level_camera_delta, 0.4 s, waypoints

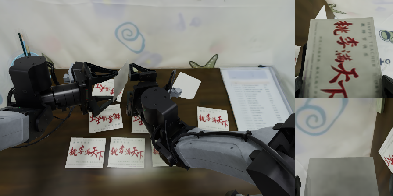R -17 444 307, -40 24 89, -9 95 -30, 98. L -71 425 273, 89 23 41, 11 -95 29, 89. Camera 580, 5 87 49, 100 -6 0

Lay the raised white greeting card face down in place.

R487500504500500500501 L500500500500500500497
